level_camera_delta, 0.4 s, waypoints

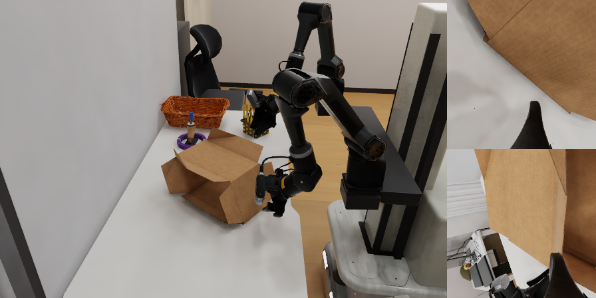R 112 562 1134, -57 56 -60, 39 83 41, 35. L 131 689 909, -38 75 53, 9 -55 83, 61. Camera 758, 0 49 87, 100 0 0

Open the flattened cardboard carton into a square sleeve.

R499499500500500500501 L504514504509499498502
